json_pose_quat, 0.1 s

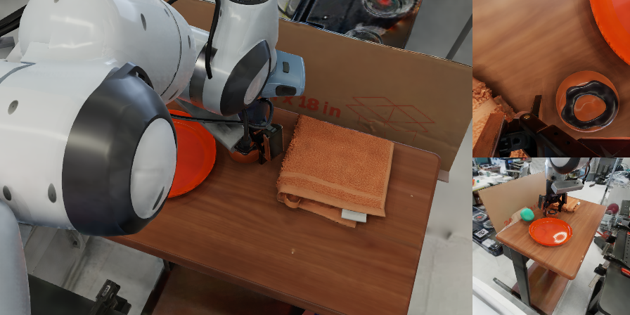R 666 57 16, 0 -1 -100, 39 92 -1, 89. Camera 98 -184 874, 52 24 -82, 42 -91 0
{"arm": {"position": [0.666, 0.057, 0.016], "rotation": [0.000, -0.199, -0.980, 0.003], "gripper": 0.089}}

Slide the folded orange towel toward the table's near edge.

{"arm": {"position": [0.665, 0.057, 0.021], "rotation": [0.002, -0.198, -0.980, 0.001], "gripper": 0.090}}
